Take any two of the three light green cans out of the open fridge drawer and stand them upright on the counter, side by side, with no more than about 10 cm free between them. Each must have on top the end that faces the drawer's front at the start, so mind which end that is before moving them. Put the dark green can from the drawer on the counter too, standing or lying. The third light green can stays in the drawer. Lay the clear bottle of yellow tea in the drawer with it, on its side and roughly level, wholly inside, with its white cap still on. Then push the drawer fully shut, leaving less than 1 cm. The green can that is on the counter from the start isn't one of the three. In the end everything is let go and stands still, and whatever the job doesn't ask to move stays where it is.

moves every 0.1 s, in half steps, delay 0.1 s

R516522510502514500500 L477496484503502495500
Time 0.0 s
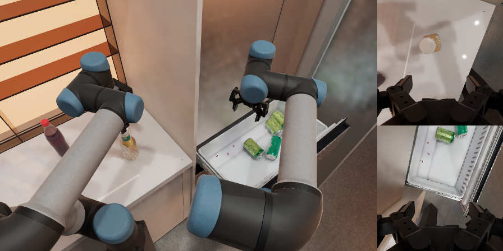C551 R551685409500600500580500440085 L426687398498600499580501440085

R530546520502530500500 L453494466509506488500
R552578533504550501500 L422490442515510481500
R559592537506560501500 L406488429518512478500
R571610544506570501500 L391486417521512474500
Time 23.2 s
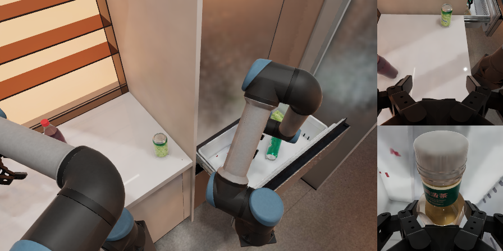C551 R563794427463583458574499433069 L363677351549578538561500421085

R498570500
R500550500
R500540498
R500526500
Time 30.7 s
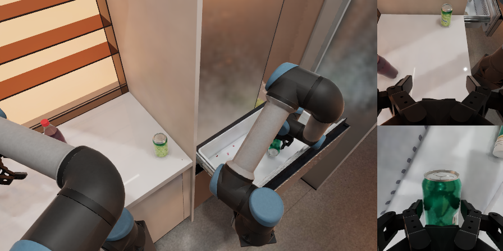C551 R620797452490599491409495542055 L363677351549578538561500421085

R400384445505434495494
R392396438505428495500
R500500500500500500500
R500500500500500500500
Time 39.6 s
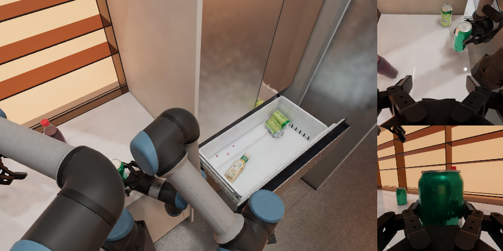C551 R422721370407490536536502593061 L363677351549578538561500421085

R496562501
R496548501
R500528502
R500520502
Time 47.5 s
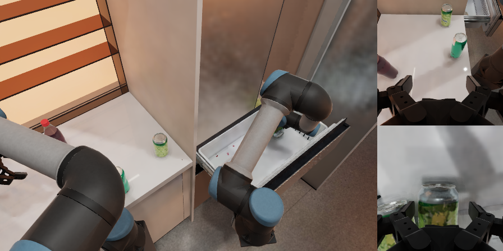C551 R632808485502600504410504457085 L363677351549578538561500421085

R497522503
R499514504500502500494
R503510505500502500494
R507504506500500500461
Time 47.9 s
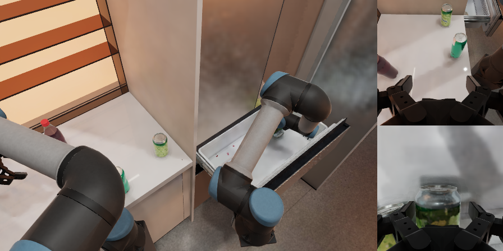C551 R632811485502600504409504458082 L363677351549578538561500421085

R509500504500498500466
R505498503500500500467
R504500501500500500481
R500502500500500500481
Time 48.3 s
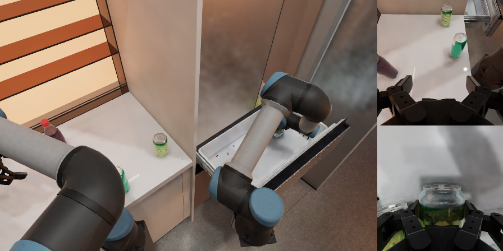C551 R633811486502600505409504458064 L363677351549578538561500421085

R500502500500500500481
hold
hold
R500478500
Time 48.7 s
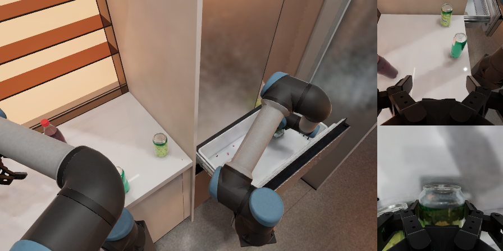C551 R633811486502600505409504458064 L363677351549578538561500421085

R498456500
R497414497
R497388495
R475370467499486496490
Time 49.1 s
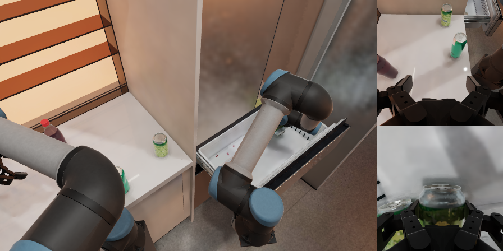C551 R633803486502600504409503458064 L363677351549578538561500421085

R453370439498474493490
R427382410497462489490
R421394402497460489490
R412410396495458486490
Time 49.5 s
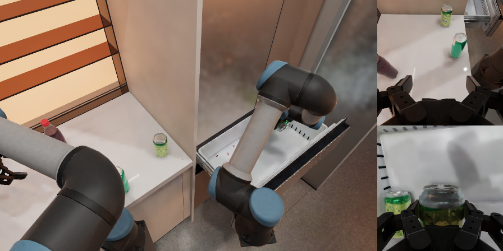C551 R624782474505600503417506444064 L363677351549578538561500421085

R411416394495456486490
R406424390493454486490
R404428388493454488490
R402434387491454487490
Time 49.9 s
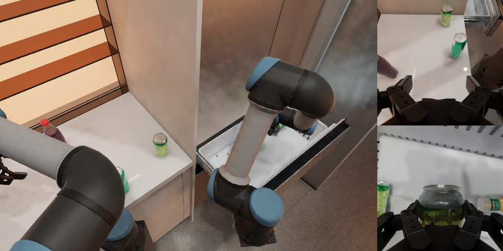C551 R608768454512599501436508423064 L363677351549578538561500421085

R400440387491454487490
R398444386491452485490
R397448384489452487490
R395454383489452487490
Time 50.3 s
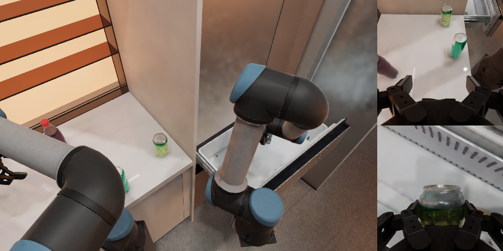C551 R590758433520598499462507408064 L363677351549578538561500421085

R394458385486454488490
R390462386488454489490
R388464388488452489490
R383468391490450491490
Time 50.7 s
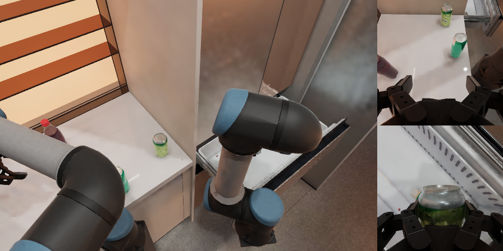C551 R573752415526596497486501401064 L363677351549578538561500421085

R380472394490448491490
R374472401491446494490
R371474404495444495490
R364472417500440498490
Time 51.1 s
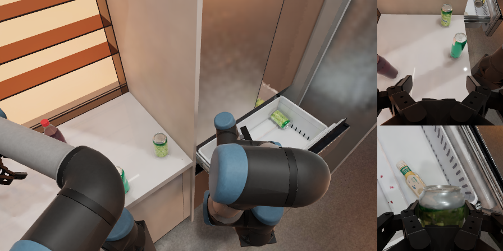C551 R549746394532595502523494403064 L363677351549578538561500421085

R358472424506438499490
R351468445514432503490
R347466460521428505490
R345460486533422506490
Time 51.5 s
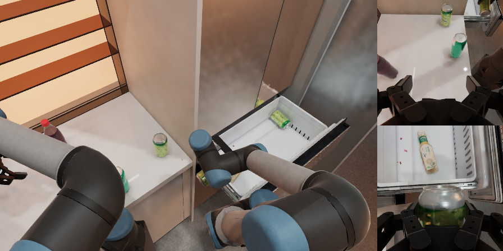C551 R523741382528594518559498419064 L363677351549578538561500421085

R342458498542420506490
R350456516550422506490
R355456522554424505490
R367456531561428505490
